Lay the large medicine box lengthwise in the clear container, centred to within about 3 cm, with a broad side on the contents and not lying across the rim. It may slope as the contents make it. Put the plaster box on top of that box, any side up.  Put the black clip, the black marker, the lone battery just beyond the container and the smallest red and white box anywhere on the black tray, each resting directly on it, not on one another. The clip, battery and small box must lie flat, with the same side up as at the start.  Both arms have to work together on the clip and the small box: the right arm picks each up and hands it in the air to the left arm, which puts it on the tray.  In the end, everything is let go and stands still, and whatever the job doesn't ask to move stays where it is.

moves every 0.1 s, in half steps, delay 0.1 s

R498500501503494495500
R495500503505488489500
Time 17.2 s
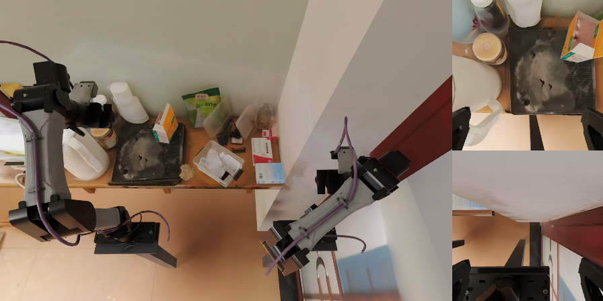C560 R580670327499588547600500502089 L401648366498589546600500503090

R488502505509478480500
R482504506510468476500
R474506506510460476500
R472506505508456477500
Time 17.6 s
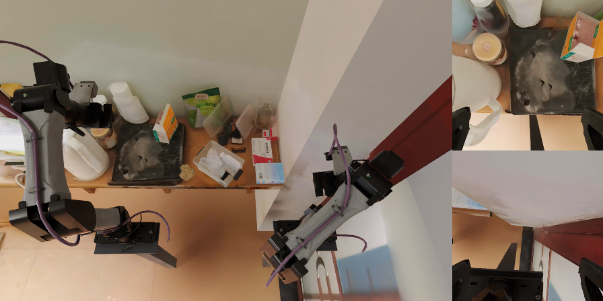C560 R578670327501586551599491513089 L401648366498589546600500503090

R466508504504452483500
R465508501502450486500
R463508499498450491500
R461508498496448493500
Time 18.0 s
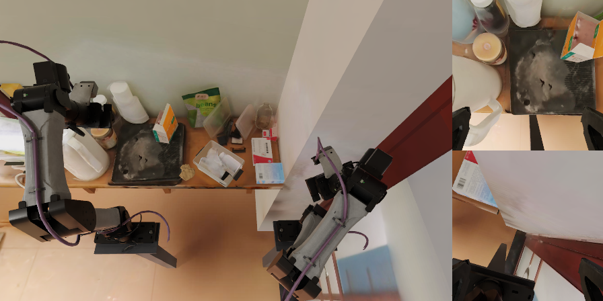C560 R573671328494585552591483538089 L401648366498589546600500503090

R460510496495448495500
R458512495495448497500
R460512494495450497500
R458514494495450497500
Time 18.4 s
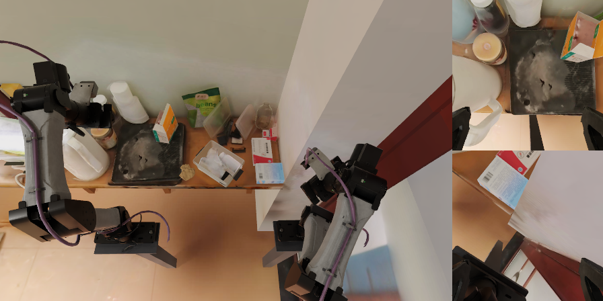C560 R566671328482586548576481562089 L401648366498589546600500503090

R460514494497450495500
R462514496499450496500
R461512498500452494500
R459512498500452494500
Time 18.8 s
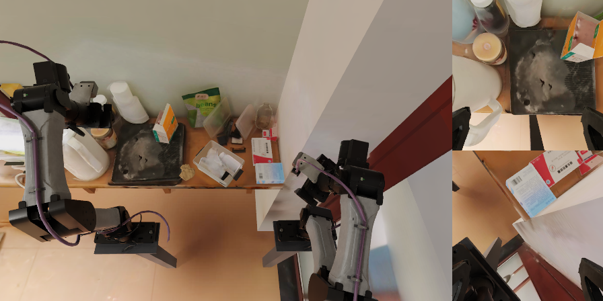C560 R559672327471587540555481581089 L401648366498589546600500503090

R455514499499452496500
R454516501499456498500
R443518504494464500500
R433518506489472503500
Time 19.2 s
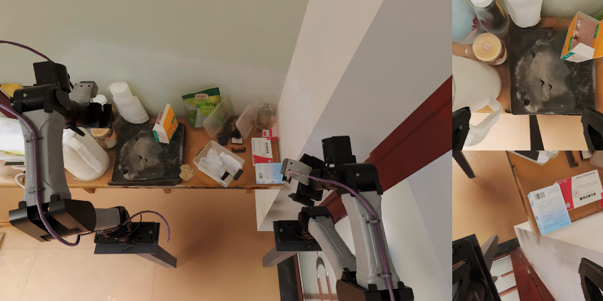C560 R551674326462588529527480594089 L401648366498589546600500503090

R428518515480498507500
R430518524473524508500
R442516535472546503500
R452514542475558500500
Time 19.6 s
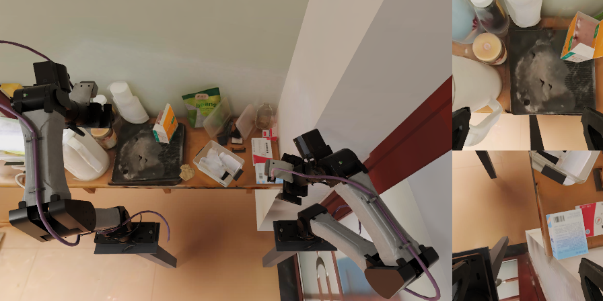C560 R539677326459590514517492598089 L401648366498589546600500503090

R467510549482564498500
R474502555488566497500
R478496561497566495500
R482492563501564494500
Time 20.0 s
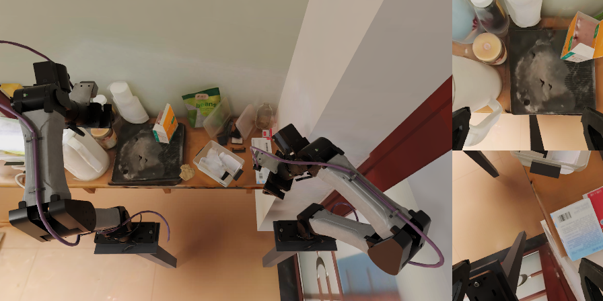C560 R534682332468594511542504591089 L401648366498589546600500503090

R487494567508564494500
R490496572510564492500
R495498577516562494500
R498496582520560493500
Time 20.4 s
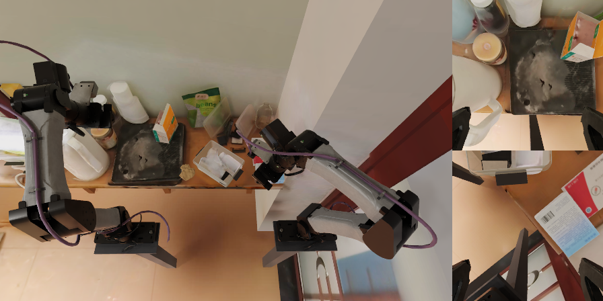C560 R532684340478596518565501576089 L401648366498589546600500503090

R501496585524560494500
R501494585526558496500
R502494583527558499500
R504494583529558501500
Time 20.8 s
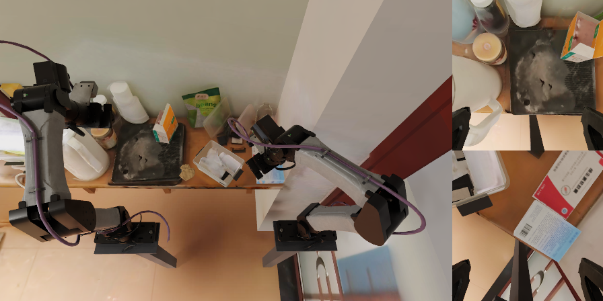C560 R532687350490595528583492556089 L401648366498589546600500503090

R507494580528560503500
R509494579529560507500
R512496575529560509500
R518498575530560512500
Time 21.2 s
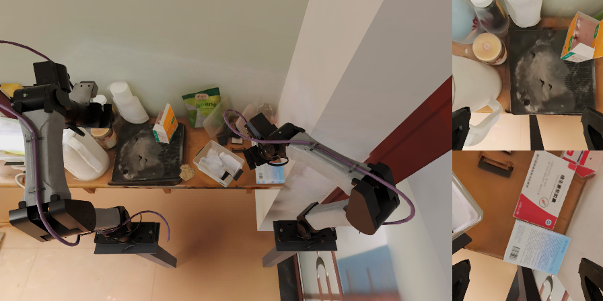C560 R533689359500593537594487532089 L401648366498589546600500503090

R523508566528556513500
R525514556524548512500
R526520544518540511500
R519512532515528508500
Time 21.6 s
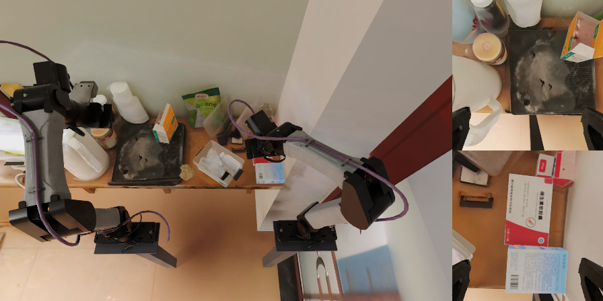C560 R535692367505589546599491508089 L401648366498589546600500503090

R514512526511520505500
R509512521510514502500
R512516518508512500500
R513518516506510500500
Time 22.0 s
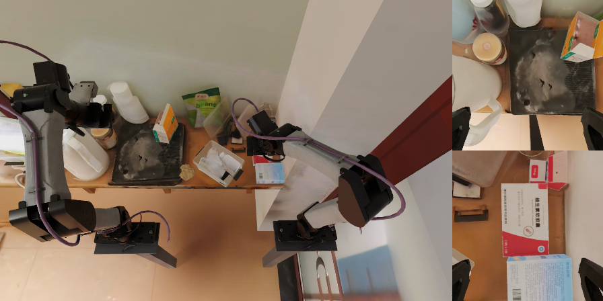C560 R536694370505588548600494500089 L401648366498589546600500503090

R513516516506510500500
R513516516506510500500
R511514515506508500500
R510510511506508500500
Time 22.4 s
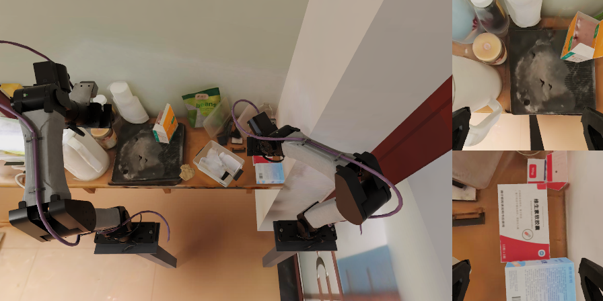C560 R537697371506587548600495498089 L401648366498589546600500503090

R508504510506506500500
R508500508506506500500
R509500506505506497500
R511502505505506497500
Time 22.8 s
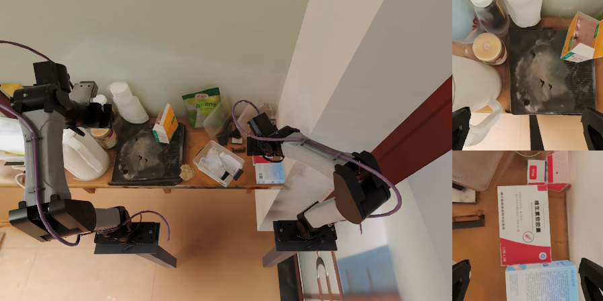C560 R537698372506587549600495497089 L401648366498589546600500503090

R511500505503506497500
R511500505503506497500
R511500505503506497500
R511500505503506497500
R511500505503506497500
R509500504503506497500
R505500503
hold
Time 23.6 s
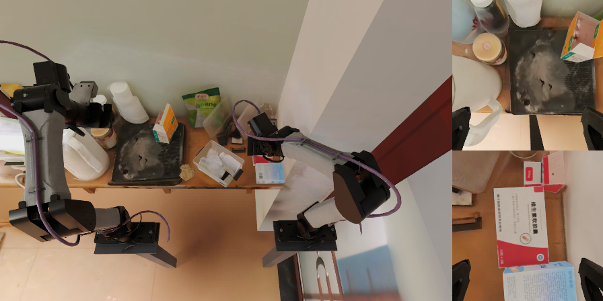C560 R538698372508586550600494495089 L401648366498589546600500504090

hold
hold
hold
R496510509496494501500
R492522516491490502500
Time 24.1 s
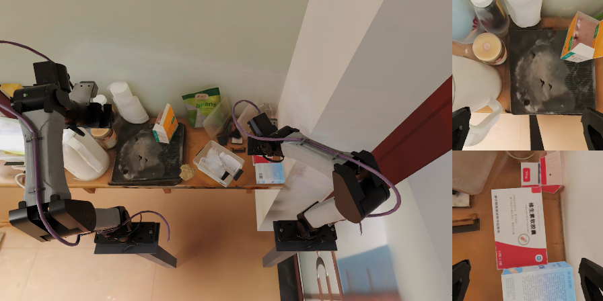C560 R538698372509586550600494494089 L401648366498589546600500504090

R492534525486488505500
R487534528487486511500
R482524529490486514500
R479514528494486517500
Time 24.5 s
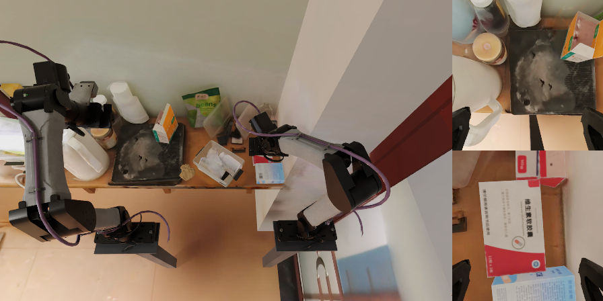C560 R540705374509590543600493495089 L401648366498589546600500504090

R478508523498486514500
R479506519501488511500
R479506517502490509500
R482510512500492506500
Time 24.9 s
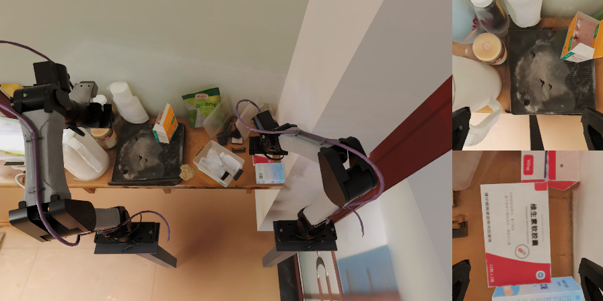C560 R539708377504591541600497497089 L401648366498589546600500504090

R487514509500492506500
R490512508500494506500
R491510504499494504500
R492508500497494503500
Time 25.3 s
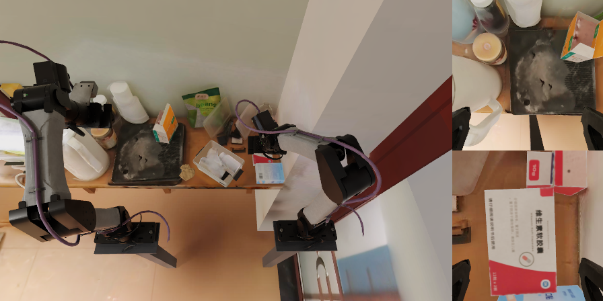C560 R538709378502591542600498498089 L401648366498589546600500504090

R492506498497494503500
R492502498499494504500
R492502498499494504500
R493502496497494503500
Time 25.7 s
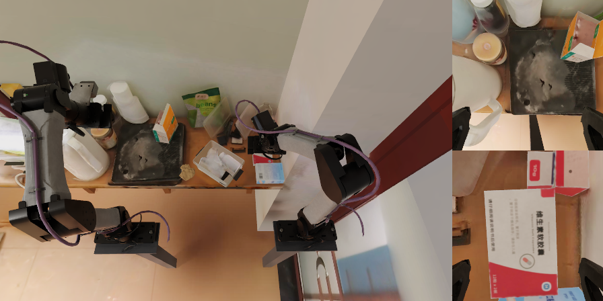C560 R538710379502591542600499498089 L401648366498589546600500504090

R493504496497494503500
R493504496497494503500
R493504496497494503500
R495504497497494503500
R495504497497494503500
R495502497498494501500
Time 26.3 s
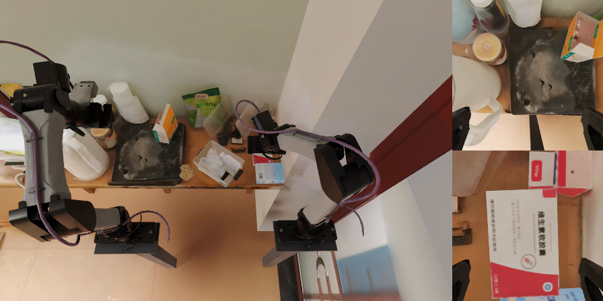C560 R538710379501591542600499498089 L401648366498589546600500504090

R497502497
R497502497
R496522499
R497542503
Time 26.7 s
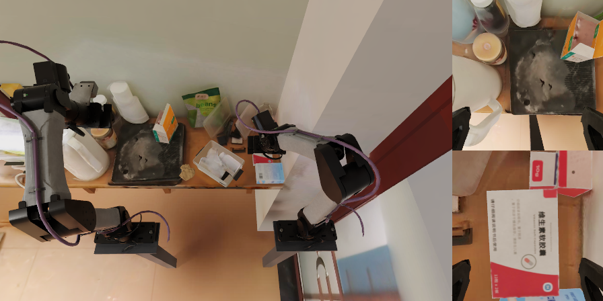C560 R538710379501591542600499499089 L401648366498589546600500504090

R497540503
R496538507
R493528513
R491526512503496505500
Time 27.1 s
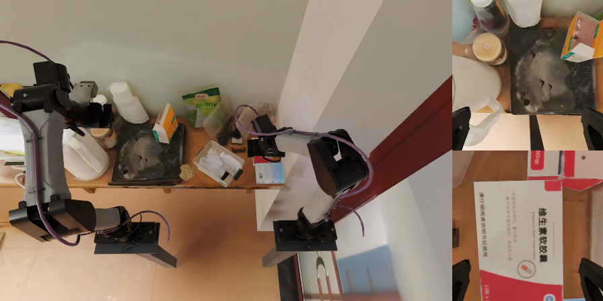C560 R538716379502591540600498499089 L401648366498589546600500504090

R494528509
R494524507
R494520509
R495514505
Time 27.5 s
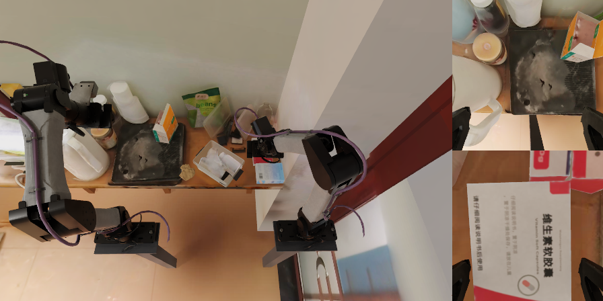C560 R538721380501591541600499499089 L401648366498589546600500504090

R495514505
R495516503
R496516501
R496516499
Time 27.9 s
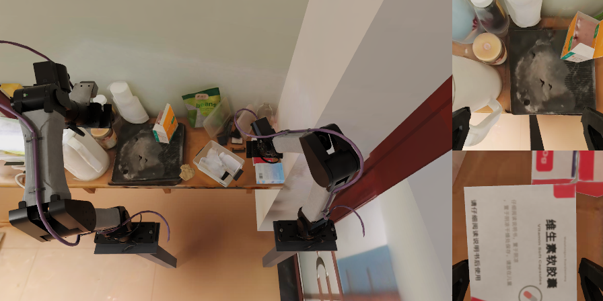C560 R538722381501591542600499499089 L401648366498589546600500504090

R496512499
R496508499
R497506497
R499506496498496500460
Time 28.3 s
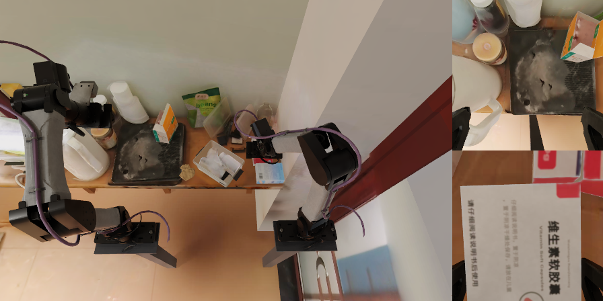C560 R538724381501591542600500499089 L401648366498589546600500504090

R499506496498496500460
R499506496498496500460
R499506496498496500460
R499506496498496500460
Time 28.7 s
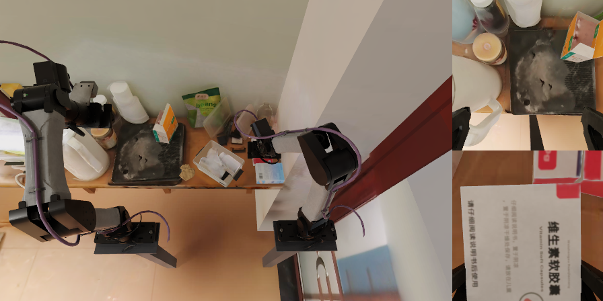C560 R538724381501591542600500499079 L401648366498589546600500504090

R499506496
R499506496
R499506496
R499506496
R499506496
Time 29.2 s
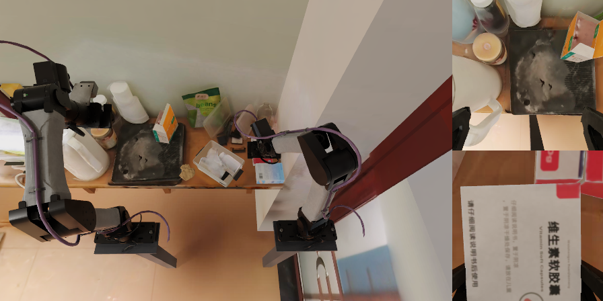C560 R538724381500590543600500500079 L401648366498589546600500504090

R501506496
R501506494
R501506494
R501506494
R501506494
R501506494
R501506494
R501506494
R498490501500502500490
R492474508504502501490
R488460507
R488444507
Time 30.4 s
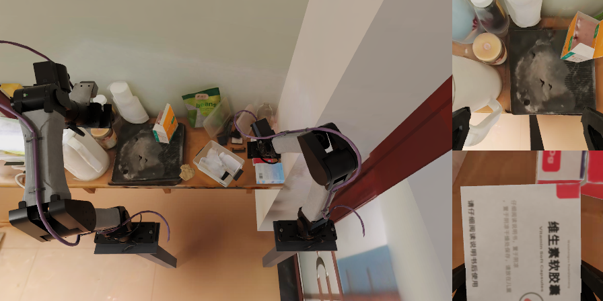C560 R537724381500590543600500501079 L401648366498589546600500504090

R481420510506504501490
R475400510508504502490
R470376513509504504490
R471366509510504502490
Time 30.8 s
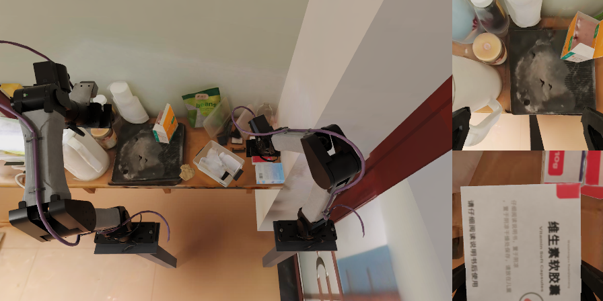C560 R535717381500591541600499502079 L401648366498589546600500504090

R470378486503490497490
R469394461498476493490
R461426449492464490490
R455448449492454490490
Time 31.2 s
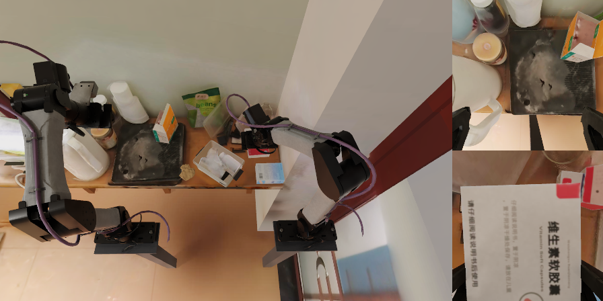C560 R529703379498591541600498509079 L401648366498589546600500504090

R440456458495450495490
R432454466499448498490
R422450474503446503490
R417450479504446507490
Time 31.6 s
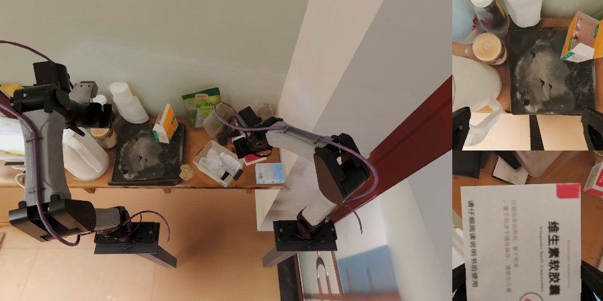C560 R521701372493594534594495534079 L401648366498589546600500504090

R413458478504446507490
R411464477504446509490
R407474476506444510490
R405482476505446512490
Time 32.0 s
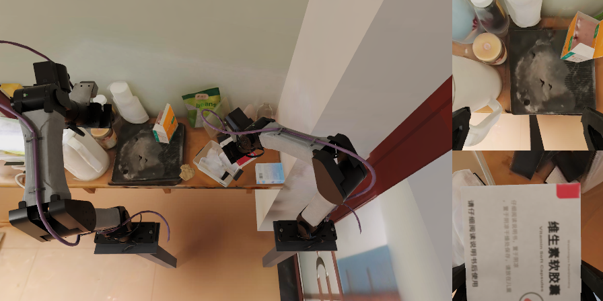C560 R510699367483594530582496558079 L401648366498589546600500504090

R405494482507450514490
R408502487508454517490
R429514496508466517490
R448522501509478515490
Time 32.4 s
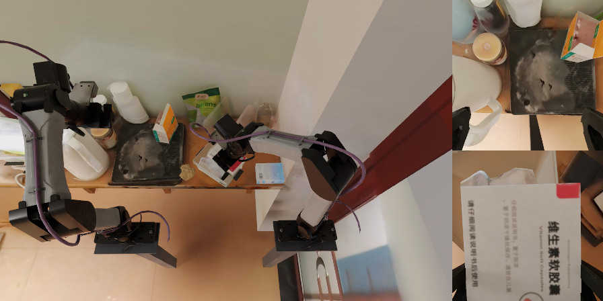C560 R499703363474594524565498576079 L401648366498589546600500504090

R468526504507488512490
R476526504506494510490
R478514507506496510490
R481514503504496507490
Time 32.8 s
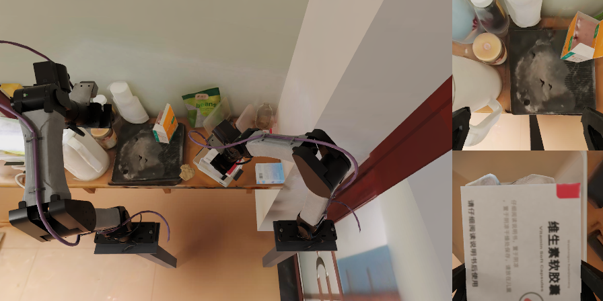C560 R496709363470592524561499579079 L401648366498589546600500504090

R484514500503498505490
R485512500
R485512500501498504514
R485510500501498504507
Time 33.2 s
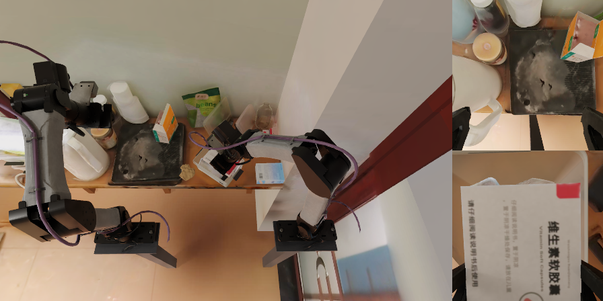C560 R496710363469592525560498580079 L401648366498589546600500504090

R488510499501498504506
R493502502
R496496501
R494496500
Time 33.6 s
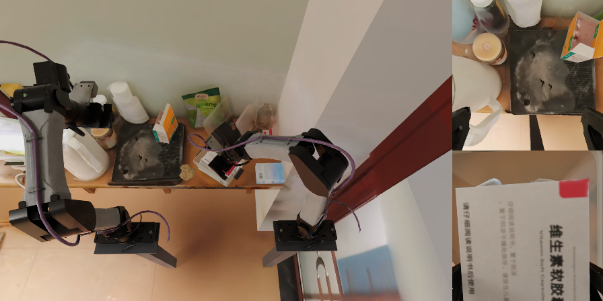C560 R495711363468591525560499580086 L401648366498589546600500504090

R496480509503504503500
R499466520507508506500
R499448518507508506500
R495430513507506506500
R506396518509512504500
R516366525513520505500
R533378533517532506500
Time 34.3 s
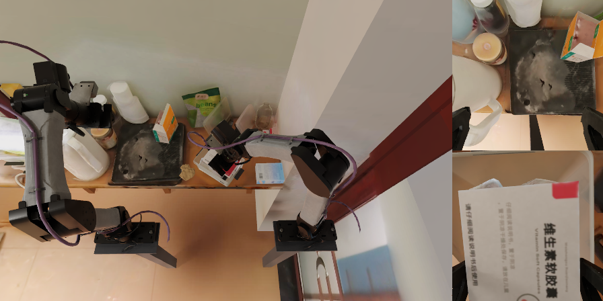C560 R495707363470592525561498580086 L401648366498589546600500504090

R551412536518542502500
R564458533516548500460
R566482533515550498460
R569484536520554501473
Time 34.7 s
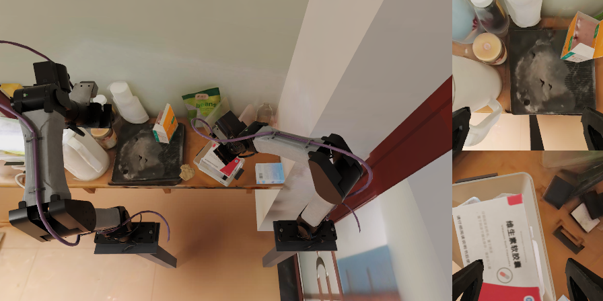C560 R502698368475590536572493569057 L401648366498589546600500504090

R566470548528556505493
R562458555532558510500
R561452559536558513500
R561454559538558514500
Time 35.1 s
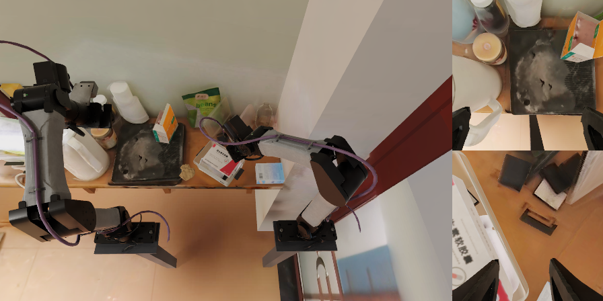C560 R513701372488588546586486549041 L401648366498589546600500504090

R562456557538558514500
R560456556540558514500
R560454556539558516500
R562456555541558517500
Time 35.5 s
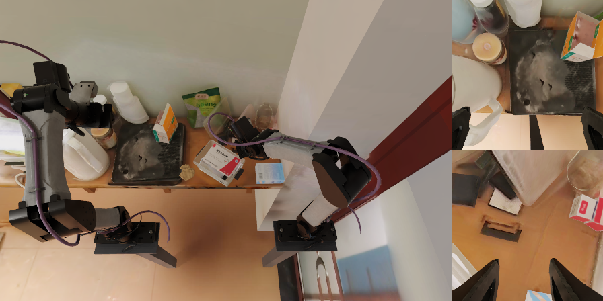C560 R522702378501582558595482525041 L401648366498589546600500504090

R562454555543558517500
R562456555545558518500
R562458557545556518500
R564466557545556518500
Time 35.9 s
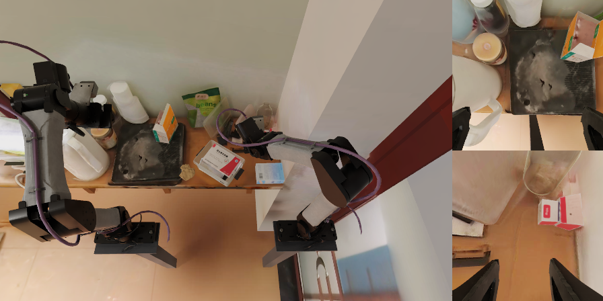C560 R532702383513573567599484498041 L401648366498589546600500504090

R564478557543556517500
R554494557540548514500
R542500554536540513500
R531498549532532512500
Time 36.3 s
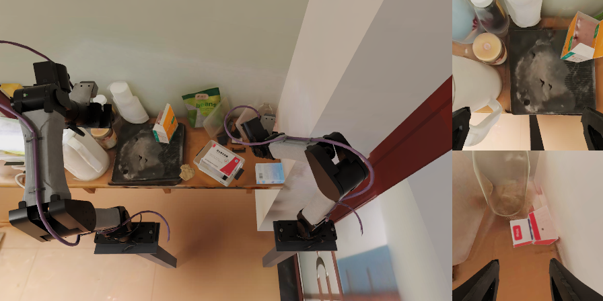C560 R541704390526565571596489474041 L401648366498589546600500504090

R522490545530526512500
R513486538524520510500
R508486533521514507500
R505488528517512506500
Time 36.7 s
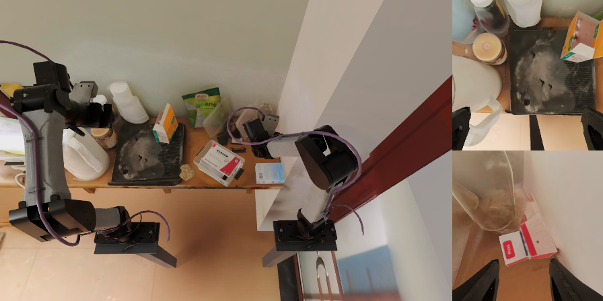C560 R544708394531561573594494465041 L401648366498589546600500504090

R504486526515510506500
R502486523514508503500
R502486525514508503500
R502486525514508503500
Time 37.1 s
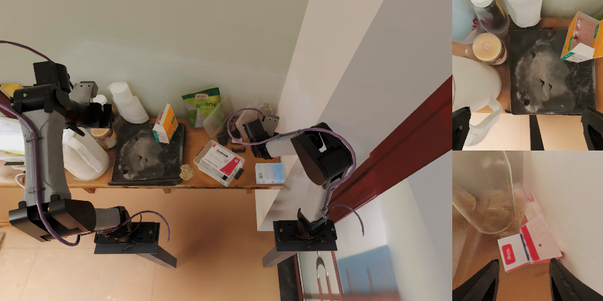C560 R544711396532560573593495464041 L401648366498589546600500504090

R503480521514508503500
R501474521514508503500
R501470519514506503500
R502470517514506503500
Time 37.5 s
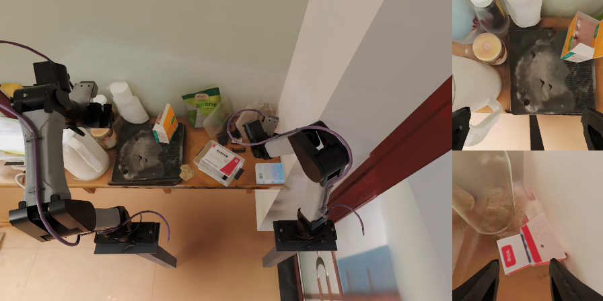C560 R544712397532560573593495463041 L401648366498589546600500504090

R502472517512506503500
R502472515512506503500
R503474513512506503500
R503474513510506502500
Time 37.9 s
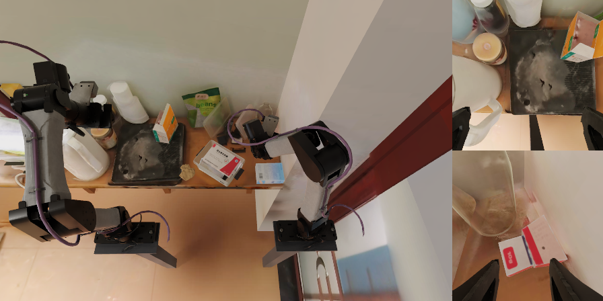C560 R544712397532559574593496463041 L401648366498589546600500504090

R503474513510506502500
R503474513510506502500
R503474513510506502500
R503474513510506502500
R503474513510506502500
R503474513510506502500
R503476513510506502500
R501476513510506502500
